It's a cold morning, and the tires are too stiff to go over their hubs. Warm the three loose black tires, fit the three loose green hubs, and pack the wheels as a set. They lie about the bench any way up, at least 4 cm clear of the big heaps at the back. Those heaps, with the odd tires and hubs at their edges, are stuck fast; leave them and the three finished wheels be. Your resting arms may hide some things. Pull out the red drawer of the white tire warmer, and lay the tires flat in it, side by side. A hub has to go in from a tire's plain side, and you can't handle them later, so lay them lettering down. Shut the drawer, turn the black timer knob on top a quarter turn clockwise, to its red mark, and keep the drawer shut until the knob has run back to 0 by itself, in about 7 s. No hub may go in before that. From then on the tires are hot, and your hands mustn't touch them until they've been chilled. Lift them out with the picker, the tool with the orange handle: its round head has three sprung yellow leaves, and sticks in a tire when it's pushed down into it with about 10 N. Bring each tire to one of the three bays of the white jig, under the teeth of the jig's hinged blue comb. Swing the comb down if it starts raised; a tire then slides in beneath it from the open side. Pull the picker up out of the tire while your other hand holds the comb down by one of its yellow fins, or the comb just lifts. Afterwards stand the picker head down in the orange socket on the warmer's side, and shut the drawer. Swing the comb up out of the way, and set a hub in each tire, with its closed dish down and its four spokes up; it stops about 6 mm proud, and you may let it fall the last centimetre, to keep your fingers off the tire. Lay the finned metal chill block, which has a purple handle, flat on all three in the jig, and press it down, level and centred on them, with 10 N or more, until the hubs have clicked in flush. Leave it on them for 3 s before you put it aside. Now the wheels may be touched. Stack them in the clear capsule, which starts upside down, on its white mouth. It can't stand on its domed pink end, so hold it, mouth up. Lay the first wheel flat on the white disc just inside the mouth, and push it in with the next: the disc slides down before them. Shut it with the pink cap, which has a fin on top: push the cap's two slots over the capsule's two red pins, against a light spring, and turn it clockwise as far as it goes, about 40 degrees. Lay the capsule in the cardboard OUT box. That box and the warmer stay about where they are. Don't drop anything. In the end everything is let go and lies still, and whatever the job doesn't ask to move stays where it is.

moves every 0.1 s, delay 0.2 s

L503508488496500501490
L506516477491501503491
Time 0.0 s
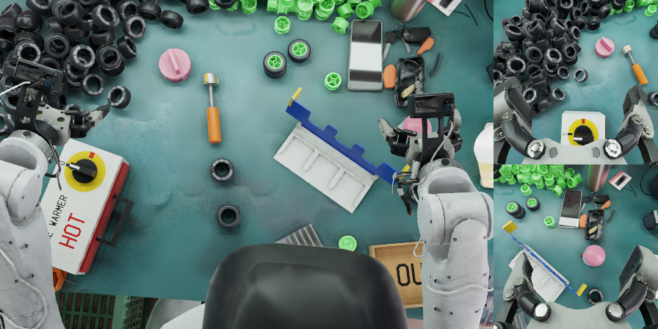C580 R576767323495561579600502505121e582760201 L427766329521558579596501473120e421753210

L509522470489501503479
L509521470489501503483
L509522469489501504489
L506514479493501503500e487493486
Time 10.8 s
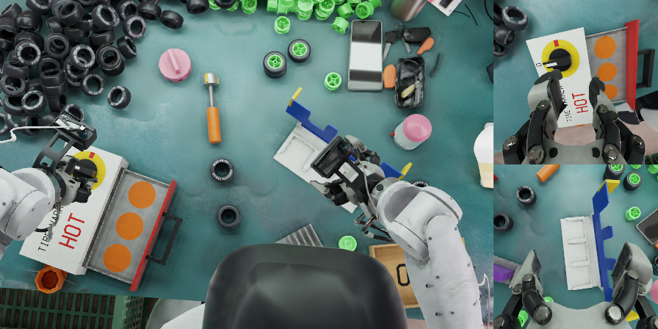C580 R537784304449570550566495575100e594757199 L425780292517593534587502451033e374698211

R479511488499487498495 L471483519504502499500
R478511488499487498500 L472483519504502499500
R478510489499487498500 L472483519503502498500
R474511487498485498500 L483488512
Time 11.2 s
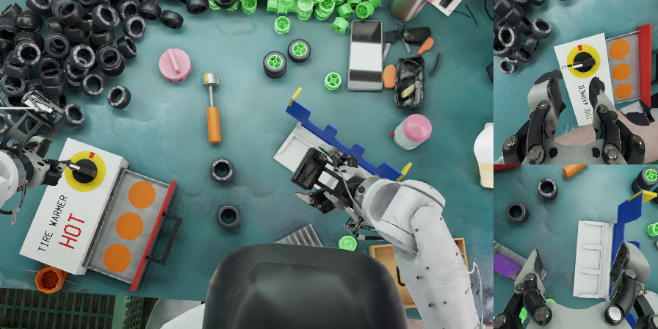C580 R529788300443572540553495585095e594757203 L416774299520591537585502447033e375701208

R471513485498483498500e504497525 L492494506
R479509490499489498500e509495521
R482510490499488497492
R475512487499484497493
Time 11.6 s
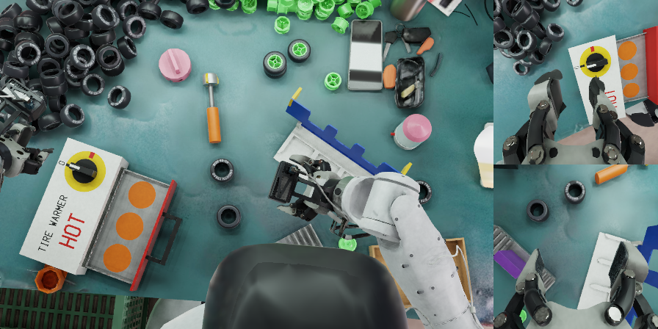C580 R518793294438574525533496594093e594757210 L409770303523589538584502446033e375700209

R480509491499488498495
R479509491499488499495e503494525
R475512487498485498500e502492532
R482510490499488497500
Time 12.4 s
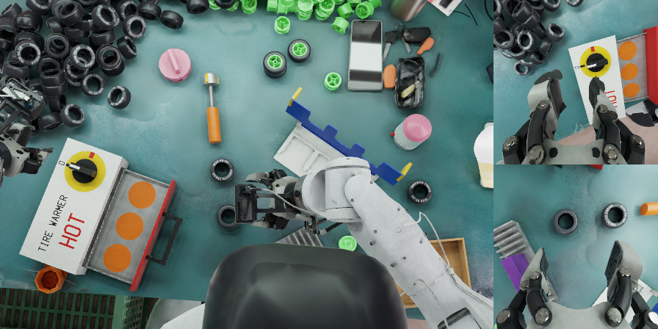C580 R500801285438578500497498600082e593754227 L409770303523589538584502446033e375700209

R492504497500494499492
R490505495499494499492e499492518
R489505495499494499495e500489522
R494504497500495499500
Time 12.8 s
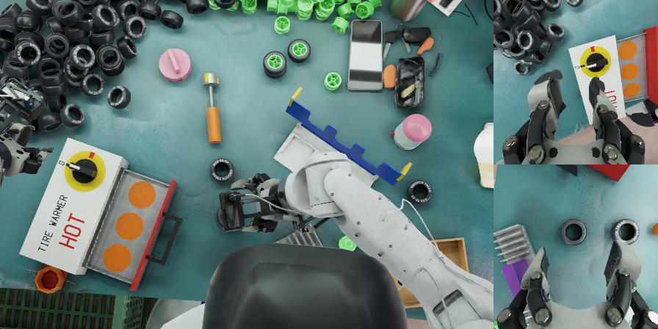C580 R496803283439579493487499599079e591752233 L409770303523589539584502446033e375700209

R495504498500496499500
R494503497500496499500e500491515
R493502498500496499500e501488519
R496503499501496499500
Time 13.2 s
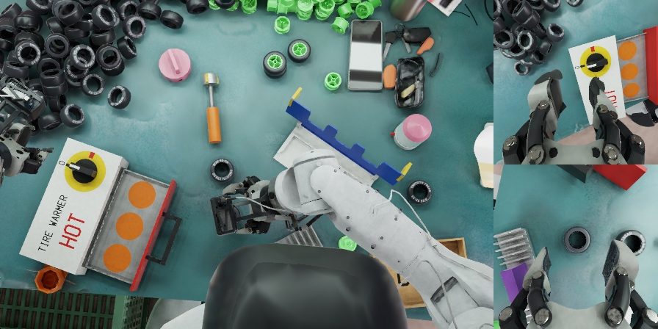C580 R492805281441579487479501598074e591749240 L409770303523589538584502446033e375700209

R497503499500497499500
R497501498e500494509
Re502494507
hold
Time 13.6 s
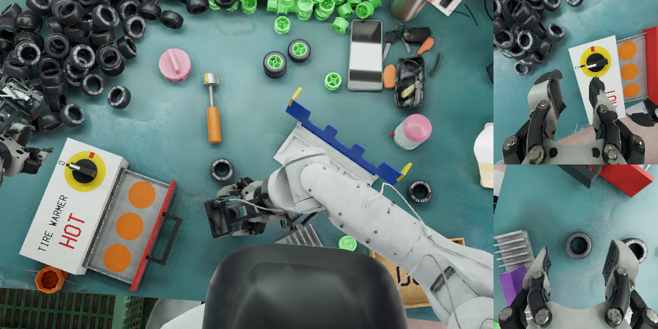C580 R490806280442580484475501597074e590747244 L409770303523589538584502446033e375700209

hold
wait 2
R501505501
R500508500
R500511499
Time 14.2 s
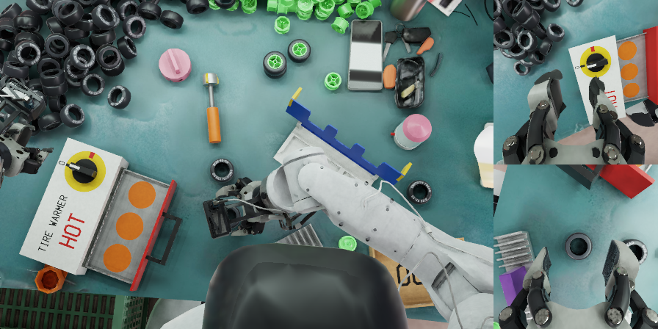C580 R490806280442580484475501597074e591745246 L409770303523589538584502446033e375700209

R498510497e502493508
R499510498e503490511
R502510501
R501511501
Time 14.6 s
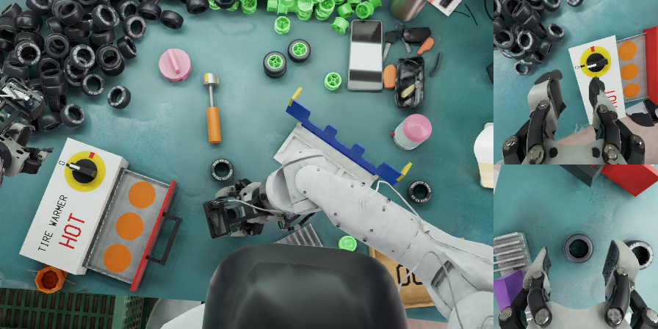C580 R489810280442580484475501597074e590745247 L409770303523589538584502446033e375700209

R499511500
R498509498e499495507
R499509498e501492509
R501507500
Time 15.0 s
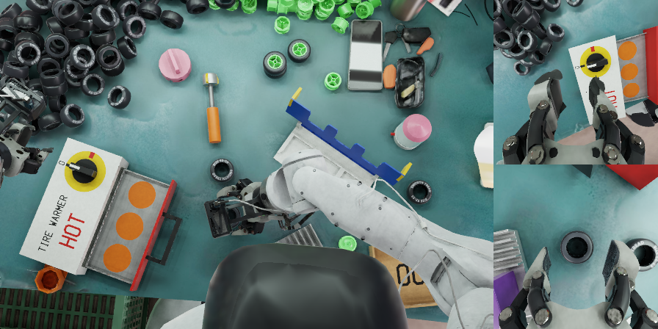C580 R489814280442580484475501597074e590744249 L409770303523589539584502446033e375700209

R501508500
R499507500
R498506499
R499503498500500500460e500495505
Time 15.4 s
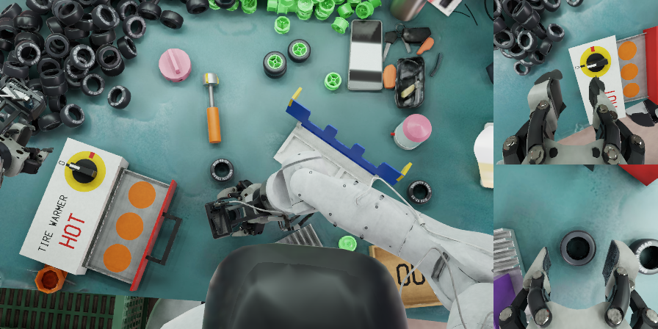C580 R490817280442580484475501597074e590742251 L409770303523589539584502446033e375700209

R499501498500500500460e501495506
R500500500501499500460
R499499500500500500460
R500500500500500500460
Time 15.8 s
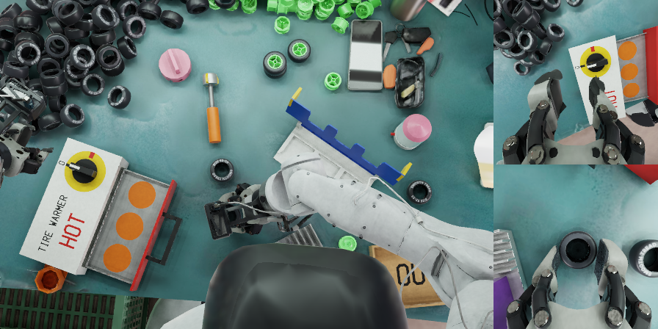C580 R489818280442580484475501597049e590741252 L409770303523589539584502446033e375700209

R500499500500500500460
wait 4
R499487500
R499474500
R487460504501502501490
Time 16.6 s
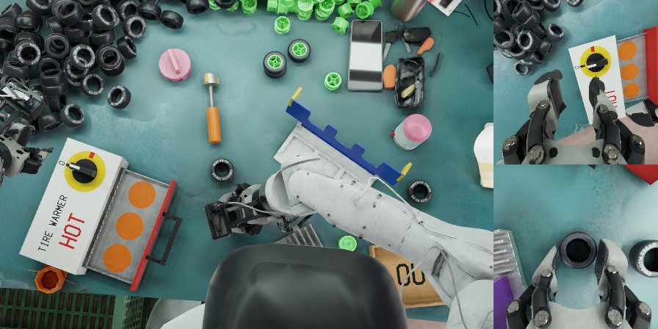C580 R489818280443580484475501597049e590741252 L409770303523589539584502446033e375700209

R477454507501505501490
R463456508501506501490
R456463509501507501490
R456477508500506501490
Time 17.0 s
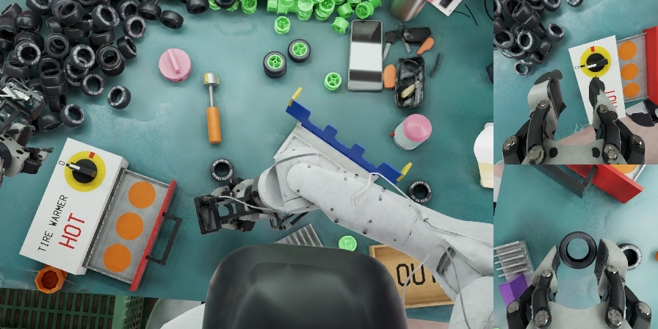C580 R486805281442581487479501598049e591738254 L409770303523589539584502446033e375700209

R460489508500505501490
R463497509500505500490
R477498505
R477501505500503500490
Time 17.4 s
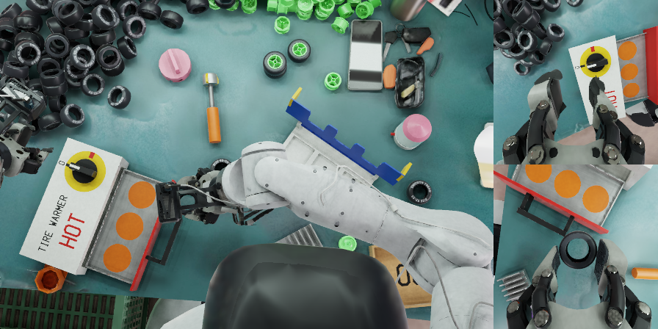C580 R468795286441580493489501599049e578738259 L409770303523589539584502446033e375700209

R471505508500505500490
R465504506500505501490
R477503503500503500490
R483506502500502500490
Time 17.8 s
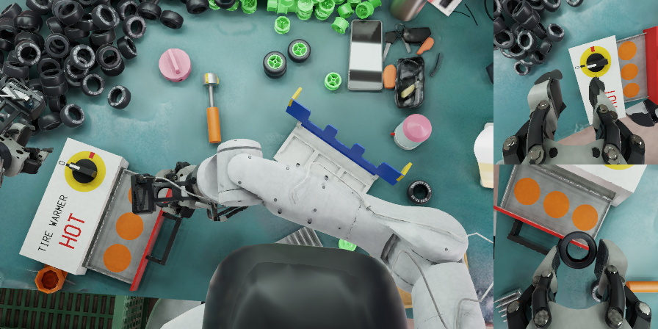C580 R459796289440580496494501600049e569738260 L409770303523589539584502446033e375700209

R484508503500503500490
R484508502
R486507501500502500490
R489506501e486503495
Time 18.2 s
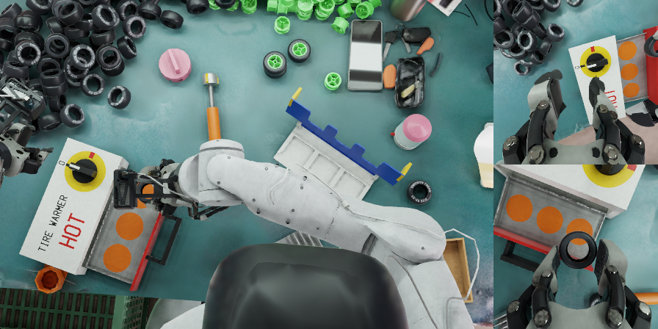C580 R450798291440580499499500600049e560738260 L409770303523589539584502446033e375700209

R491505499
R492504499499501500490
R492503500
R492503501
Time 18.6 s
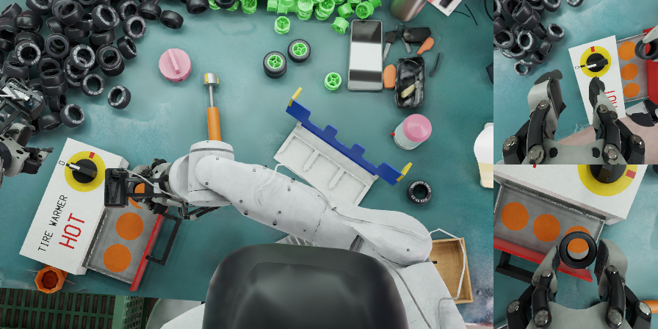C580 R447800292440580500501500600049e556739259 L409770303523589539584502446033e375700209

R492503501500501500490
R495502500
R497501499
hold
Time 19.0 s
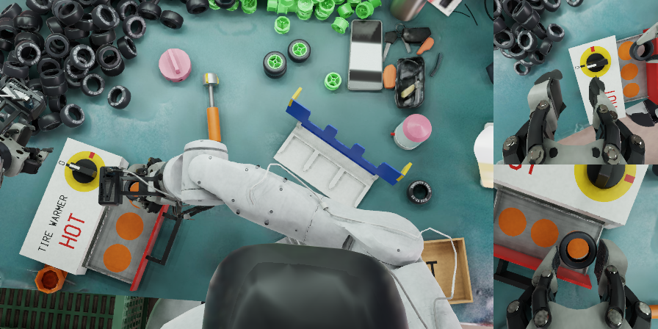C580 R444801292440580501502501600049e552738258 L409770303523589539584502446033e375700209

hold
R499500498
R499501498
R499500499
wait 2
R499503499
R500506499
R500508498
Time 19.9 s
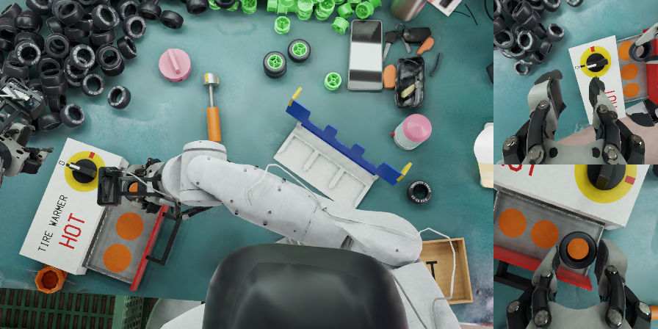C580 R444801292440580501502501600049e552738258 L409770303523589539584502446033e375700209

R500508498
R500508497
R500507497
R500507498
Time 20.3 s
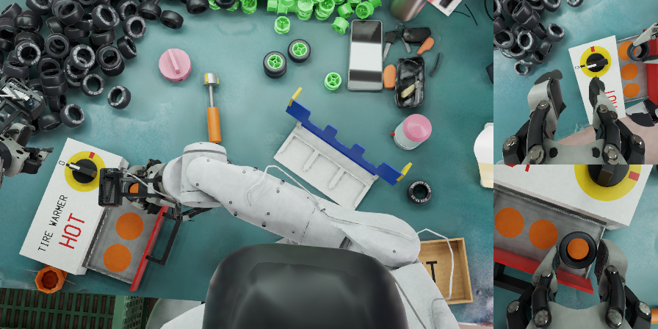C580 R444804292440580501503500600049e551739257 L409770303523589539584502446033e375700209

R500507499
R500508499
R500508499
R500508498
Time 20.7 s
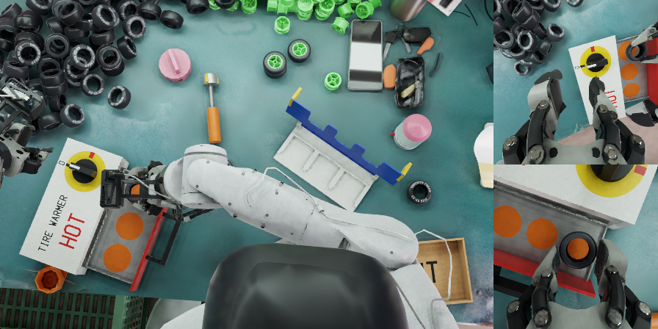C580 R444806292440580501503500600049e551739257 L409770303523589539584502446033e375700209

R500508499
R500508498
R500508499
R500508498
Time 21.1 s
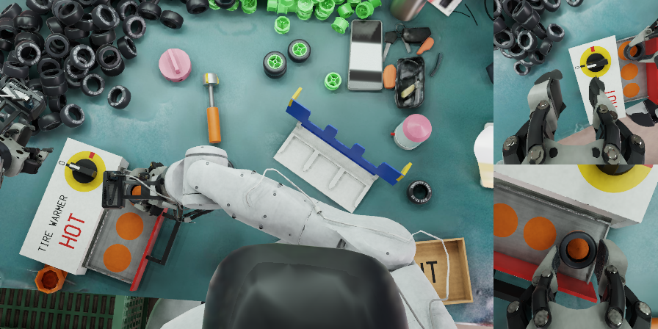C580 R444809292440580501503500600049e550740256 L409770303523589539584502446033e375700209

R499508499
R499508499
R500508499
R500506498
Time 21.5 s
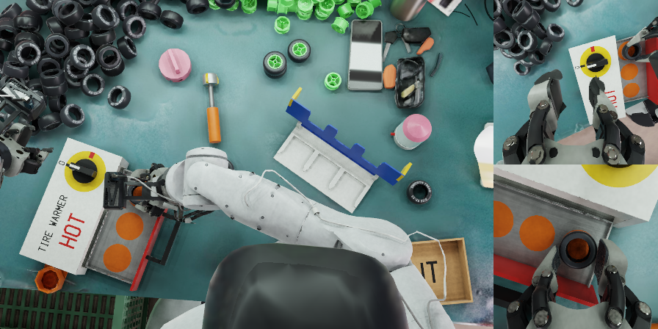C580 R444812292440580501503500600049e549740256 L409770303523589539584502446033e375700209

R500503498500499500514
R499501499500499500510
R500501500500500500508
hold
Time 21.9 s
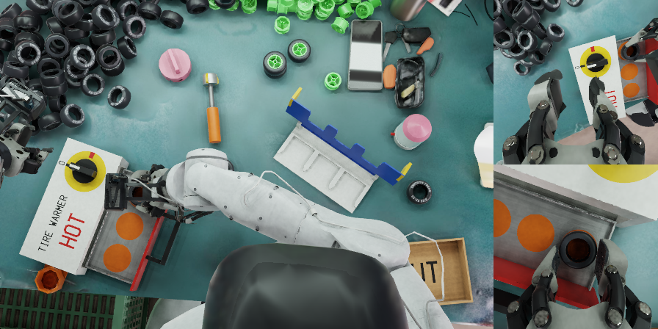C580 R444814291440580501502501600054e548740255 L409770303523589539584502446033e375700209

hold
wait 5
R500492499
R500484500
R501470501
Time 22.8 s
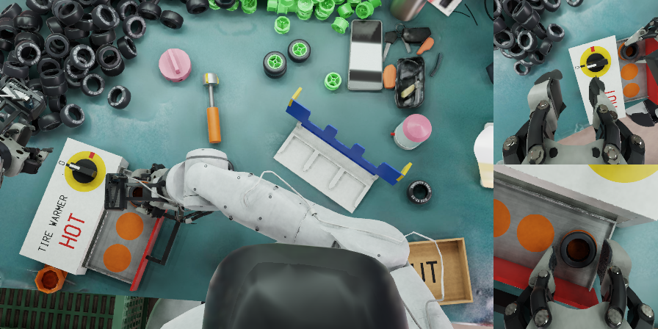C580 R444814291440580501502501600058e548740255 L409770303523589539584502446033e375700209

R504461504
R514472508499507498500
R524487512498514495500
R533500511497517493505
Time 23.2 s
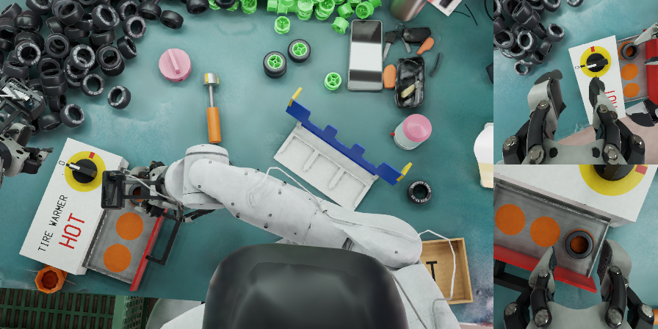C580 R445803292441581502504501600058e553740257 L409770303523589539584502446033e375700209

R534502510497517494505
R520502505498510497500
R520502506498510496500
R528502509498514494500
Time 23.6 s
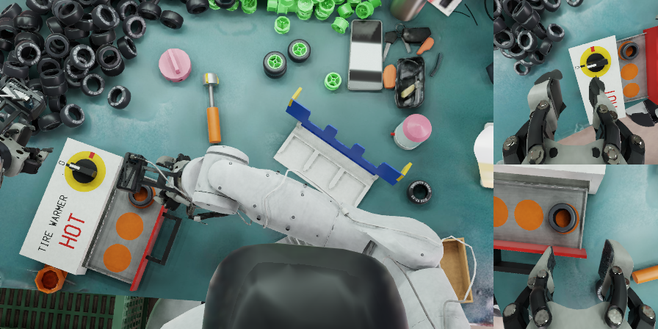C580 R457802296449586511525503597062e561742257 L409770303523589539584502446033e375700209

R521502507499510496500e509506494
R521502507498510496506e508507493
R528503509497514495506
R521502508498510496500
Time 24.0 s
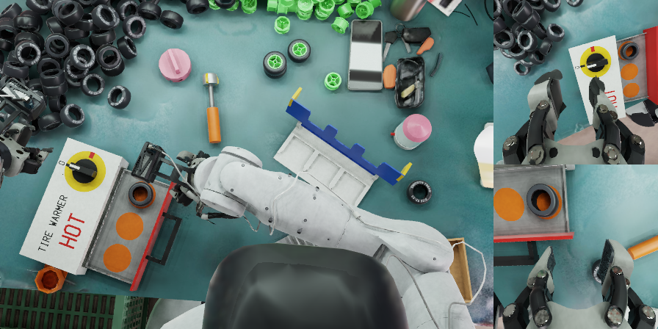C580 R467804299458589517542503591063e565744255 L409770303523589539584502446033e375700209

R518503506499509497500
R519503506499510496500
R522505507498510496500
R512502504499506498500
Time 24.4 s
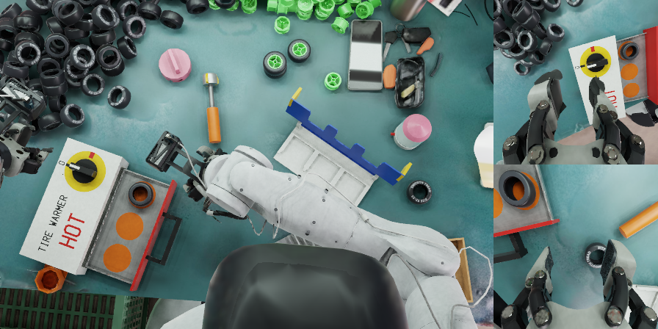C580 R476805302466592521556502583068e568745253 L409770303523589539584502446033e375700209

R510502503499505498506
R510503503499505498506
R511503504499505498500
R510503503499505498500
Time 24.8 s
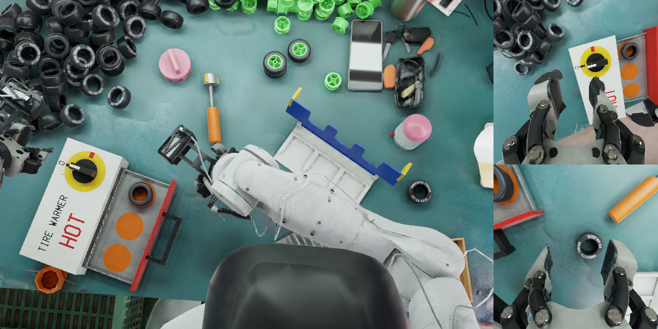C580 R481806303471593522564501577071e570745253 L409770303523589539584502446033e375700209

R508502502499504498500
R507502502499503498500e504495506
R507502503499503499500e504494506
R508501505500503498500
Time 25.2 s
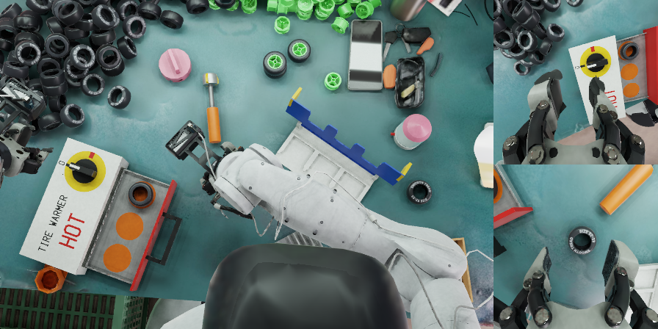C580 R485807304475594523568501573073e570745253 L409770303523589539584502446033e375700209

R506501503500503499500
R503500501
hold
hold
